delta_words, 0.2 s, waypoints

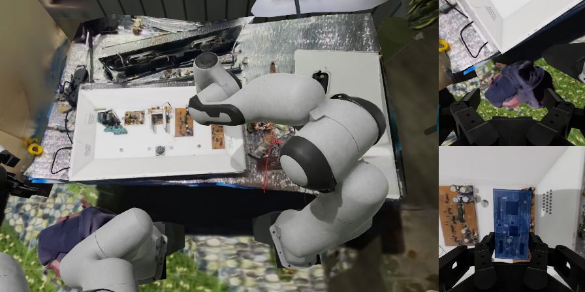R -38 934 473, 0 100 -1, 100 0 2, 45. L -593 742 133, -3 100 4, 87 5 -49, 85. Camera 1059, 0 95 32, 100 0 0

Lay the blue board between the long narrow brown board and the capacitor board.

R left 30 down 30 near 21 ccw 2 close 40 L right 0
